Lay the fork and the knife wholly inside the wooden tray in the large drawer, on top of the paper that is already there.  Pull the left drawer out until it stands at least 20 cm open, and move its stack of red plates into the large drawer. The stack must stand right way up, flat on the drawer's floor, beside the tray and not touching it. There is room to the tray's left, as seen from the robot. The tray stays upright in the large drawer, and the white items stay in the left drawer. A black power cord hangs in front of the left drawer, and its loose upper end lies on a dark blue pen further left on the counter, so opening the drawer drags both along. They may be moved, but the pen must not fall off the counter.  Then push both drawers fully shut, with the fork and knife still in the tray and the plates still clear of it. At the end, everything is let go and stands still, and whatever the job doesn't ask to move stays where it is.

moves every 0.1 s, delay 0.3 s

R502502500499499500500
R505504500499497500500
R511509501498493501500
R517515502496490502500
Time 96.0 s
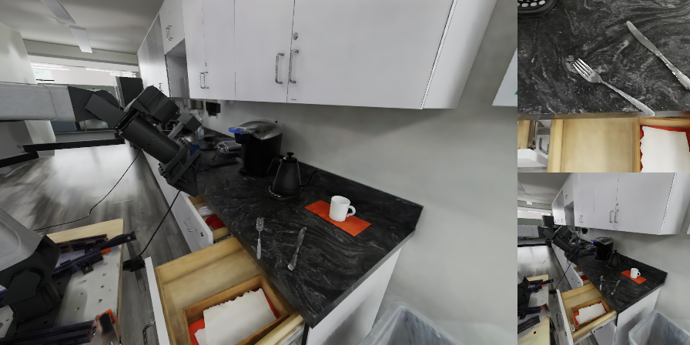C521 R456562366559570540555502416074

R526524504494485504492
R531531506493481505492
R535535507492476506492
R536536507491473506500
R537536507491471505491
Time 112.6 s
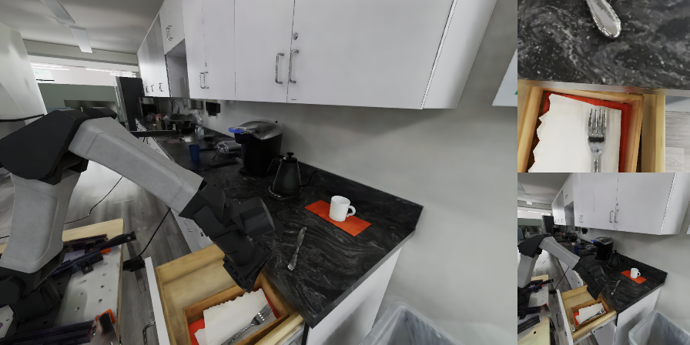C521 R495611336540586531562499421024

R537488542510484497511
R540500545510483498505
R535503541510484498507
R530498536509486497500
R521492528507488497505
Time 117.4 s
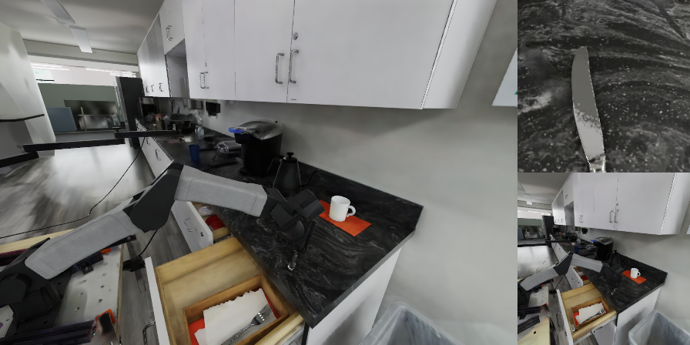C521 R531617372537570561584503445042

R506510497499503499500
R503509498
R501507498
R500503499
R500502499
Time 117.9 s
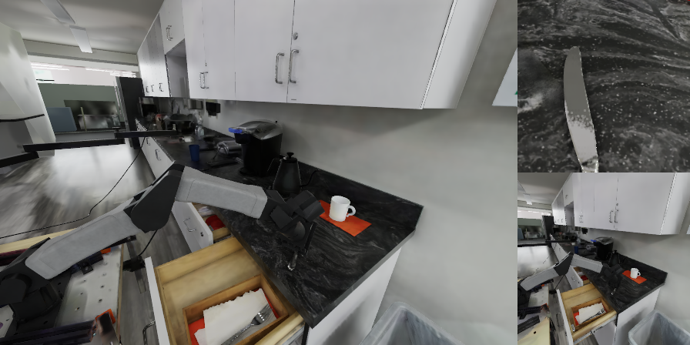C521 R533619372540570559582501443042

R500502499
R499502499
R499502499500500500460
R499502499500500500460
R498503499500500501471
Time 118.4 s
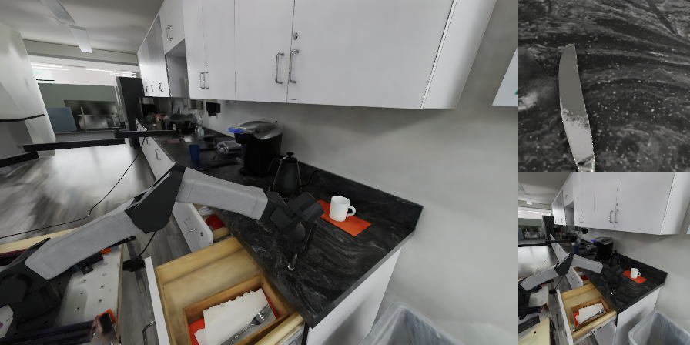C521 R533619372540570559582501443042

R496501499499499501492
R494499499
R494499499
R494499499
R493493498
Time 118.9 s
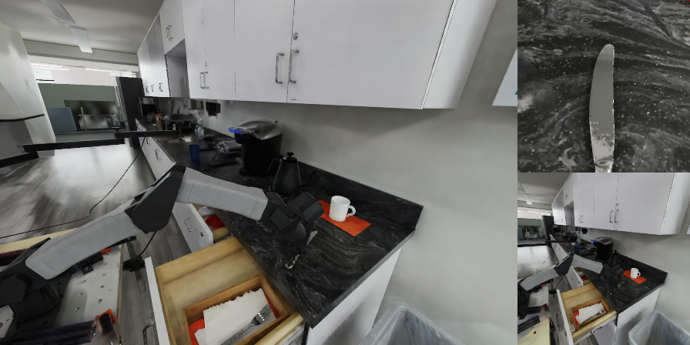C521 R534619372542569559581500442004

R492488498
R489471496
R486454494
R483442493
R482431492
R485424491
R488420490501500496496
R485423488502500494496
R480430485501501494496
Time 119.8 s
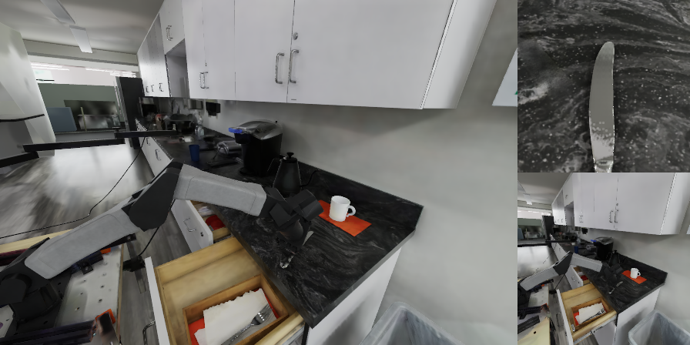C521 R529617371537573557581505442004

R472443479501502495496
R473452475501503494496
R472458470501505492496
R475458468501506490496
R472456466501507488496
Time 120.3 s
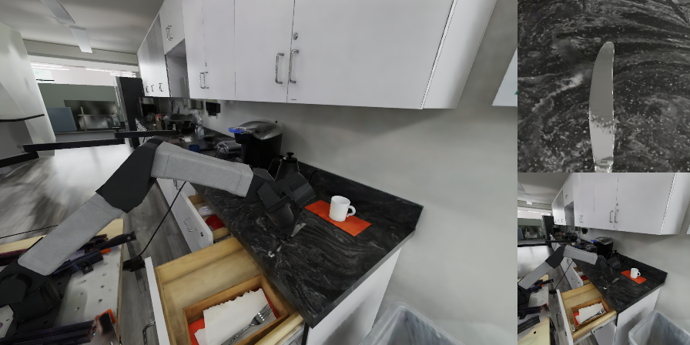C521 R518606368534576556581508441004

R472454466502507486496
R467458464502507486496
R465464462501508486496
R465475462501507487496
R466485464501506488496
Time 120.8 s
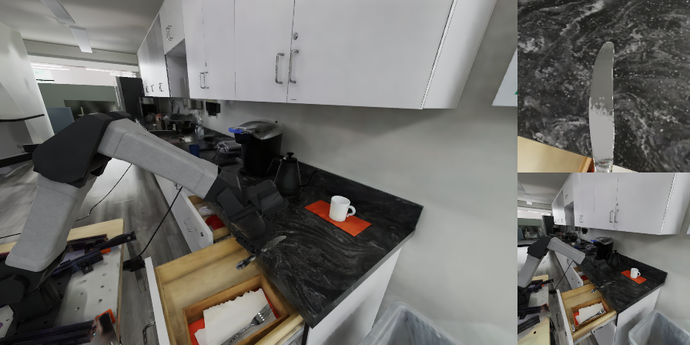C521 R497606355533579551576509436004

R474492469501504488496
R480496473501502487496
R489493479501501486496
R495490483501500486496
R504483489501499485496
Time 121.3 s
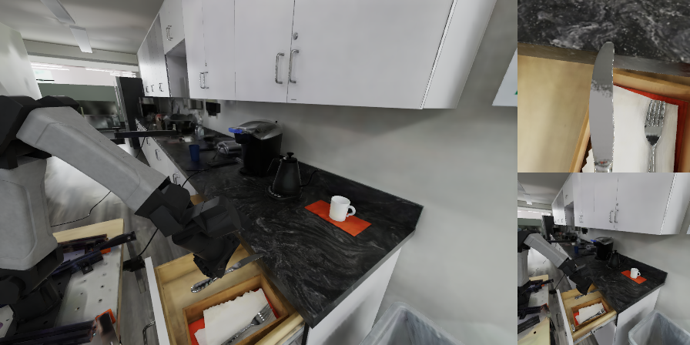C521 R475611340538580546569509428004

R510478492502498485496
R514474496502497486496
R516473498502497487496
R515473501502497488496
R514474502503497489496
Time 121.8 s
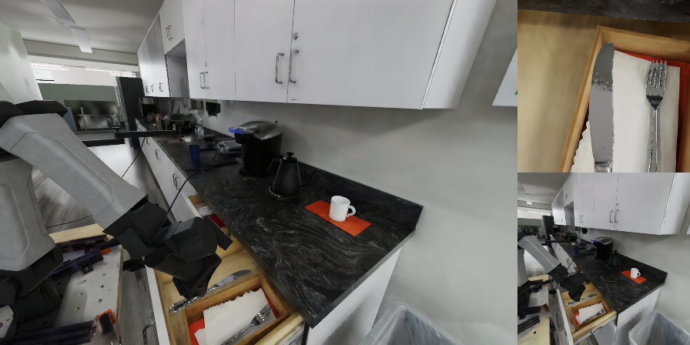C521 R467618334540581544567507426004

R513474502503498489496
R513474502503498490496
R511477501502498491496
R508484500502499494496
R505492500501499497496
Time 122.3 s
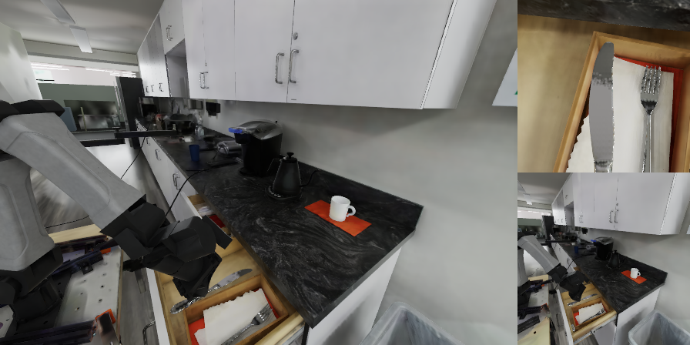C521 R469616334543579545568505427004

R503497500
R502498500
R502498500
R502498500
R502498500
